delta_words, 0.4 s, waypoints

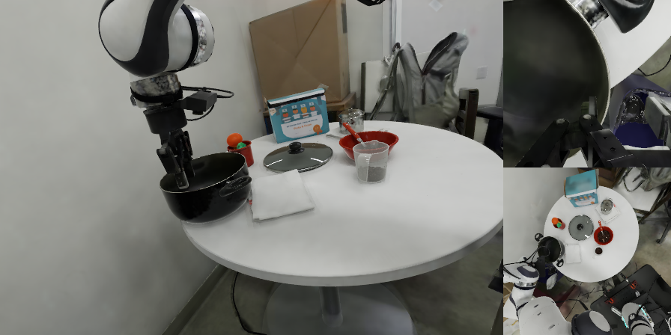R -195 203 490, -2 100 -2, -2 -2 -100, 51. Camera 345, -9 39 92, 98 22 0

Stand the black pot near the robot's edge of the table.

R right 5 down 56 away 7 tipaway 1 ccw 1 tipright 2 close 1
